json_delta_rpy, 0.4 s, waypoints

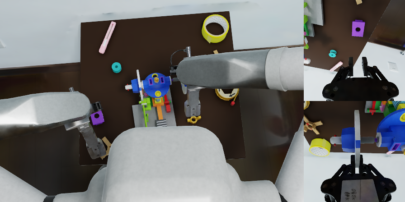R 435 -85 197, 38 4 -92, -12 99 0, 6. L 307 200 193, 24 -1 -97, -32 94 -9, 17. Camera 10 23 1291, 28 -1 -96, -3 -100 0

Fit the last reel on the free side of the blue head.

{"right": {"position": {"x": -1.6, "y": 12.1, "z": -2.0}, "rotation": {"roll": 0.2, "pitch": 0.2, "yaw": 0.1}, "grip": 0.00}, "left": {"position": {"x": -1.0, "y": -0.5, "z": 0.4}, "rotation": {"roll": 0.0, "pitch": 0.0, "yaw": -0.1}, "grip": 0.26}}
